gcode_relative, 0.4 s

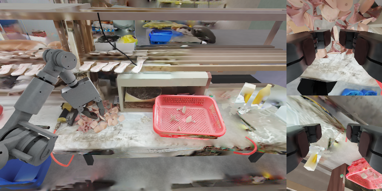R 420 -773 220, 37 -2 -93, -50 84 -21, 74. L 694 289 61, 20 -20 -96, 44 -86 27, 32. Base. Camera 56 3 701, 80 0 -60, 0 -100 1

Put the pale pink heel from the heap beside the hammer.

T1 G91 G1 X0.0 Y0.0 Z0.0 A0.0 B0.0 C0.0 S73.4
T2 G91 G1 X0.9 Y1.0 Z-3.3 A-3.1 B-0.2 C5.9 S30.5
